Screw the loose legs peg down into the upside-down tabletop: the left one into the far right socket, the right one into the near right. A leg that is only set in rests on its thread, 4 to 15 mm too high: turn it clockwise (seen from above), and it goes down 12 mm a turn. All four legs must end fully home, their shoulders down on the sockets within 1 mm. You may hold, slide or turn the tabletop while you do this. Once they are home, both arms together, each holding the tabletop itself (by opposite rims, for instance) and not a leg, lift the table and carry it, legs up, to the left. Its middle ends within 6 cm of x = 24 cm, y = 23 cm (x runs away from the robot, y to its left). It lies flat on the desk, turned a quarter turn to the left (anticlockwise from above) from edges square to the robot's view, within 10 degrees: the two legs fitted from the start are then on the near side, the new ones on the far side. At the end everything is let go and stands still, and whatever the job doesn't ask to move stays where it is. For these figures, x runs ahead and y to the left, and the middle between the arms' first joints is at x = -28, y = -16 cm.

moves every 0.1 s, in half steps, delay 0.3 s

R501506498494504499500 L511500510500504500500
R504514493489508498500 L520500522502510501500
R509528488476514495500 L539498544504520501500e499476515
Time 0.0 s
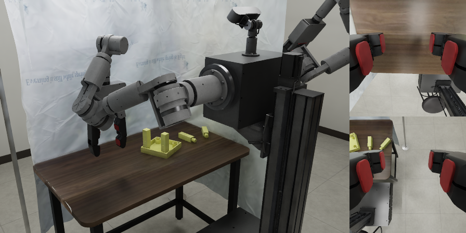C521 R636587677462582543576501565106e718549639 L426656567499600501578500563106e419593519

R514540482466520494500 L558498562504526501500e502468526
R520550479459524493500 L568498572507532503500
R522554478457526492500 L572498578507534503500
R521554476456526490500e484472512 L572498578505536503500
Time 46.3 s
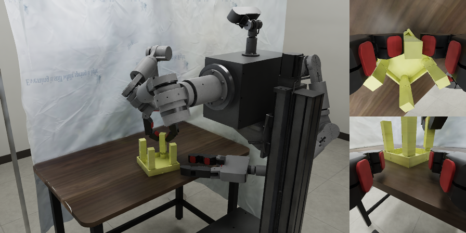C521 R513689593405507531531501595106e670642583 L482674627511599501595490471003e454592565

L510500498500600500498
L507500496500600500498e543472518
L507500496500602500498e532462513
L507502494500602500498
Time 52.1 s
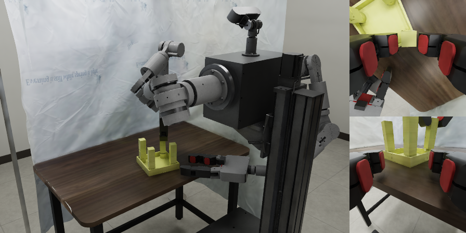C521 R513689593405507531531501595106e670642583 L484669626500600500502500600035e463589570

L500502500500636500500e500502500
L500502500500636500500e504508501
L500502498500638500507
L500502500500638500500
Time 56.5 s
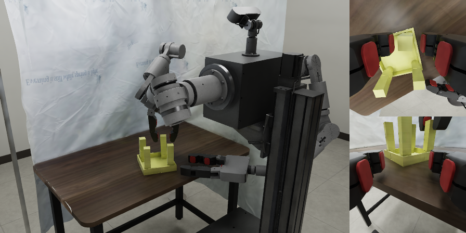C521 R513689593405507531531501595106e670642583 L484670625500600500600500498050e466595570

L500500500500596500500
L500500500500626500500
L500500500500636500508
L498500500500636500500
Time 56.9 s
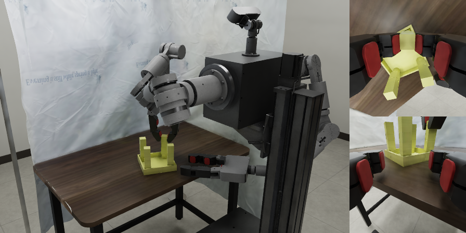C521 R513689593405507531531501595106e670642583 L485671624500600500594500467030e462592569

L498500500500636500500
L500498500500634500500e500502500
L500498500500634500509e504508501
L500500500500636500509
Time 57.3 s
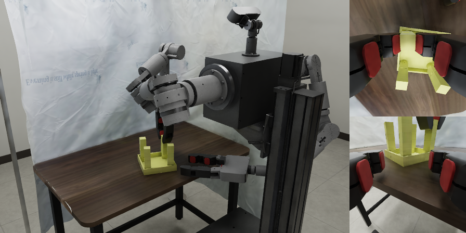C521 R513689593405507531531501595106e670642583 L485671625500600500523500403030e459588568

L500500500500636500500
L498500500500636500500
L498500500500606500508e509512502
L500500500500576500500e515522505
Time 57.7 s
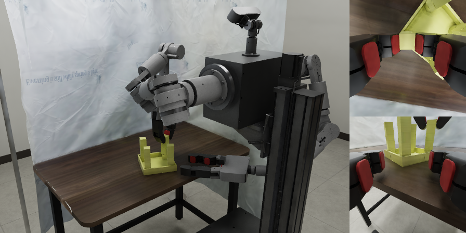C521 R513689593405507531531501595106e670642583 L485671624500600500429500429031e458588568

L501500498500538500500
L500500500500510500505
L498500500500500500540
L500500500500500500540e511514504
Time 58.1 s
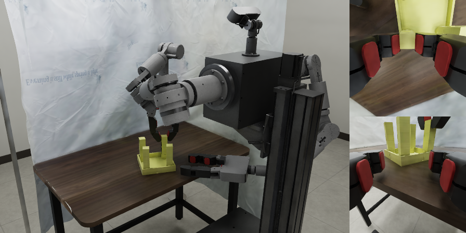C521 R513689593405507531531501595106e670642583 L484671625500600500400500491032e459588568

L500498500500500500540e511514504
L500500500500500500533
L500500500500500500516
hold
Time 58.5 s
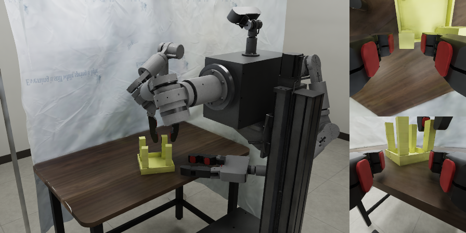C521 R513689593405507531531501595106e670642583 L484671625500600500400500493082e459589568

hold
hold
hold
hold
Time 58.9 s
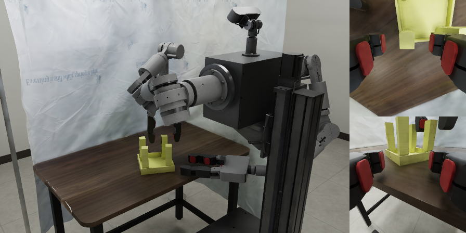C521 R513689593405507531531501595106e670642583 L485671625500600500400500493106e460590569

hold
L500500492
L500498484500498500500
L504496466500492500500
L504496448500490500500
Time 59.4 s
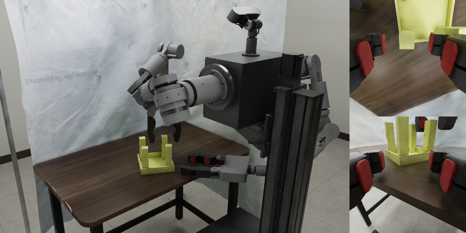C521 R513689593405507531531501595106e670642583 L485670625500600500400500493106e460591568

L493500444500492500500
L479502447500492500500
L451510458500494500500
L427518468
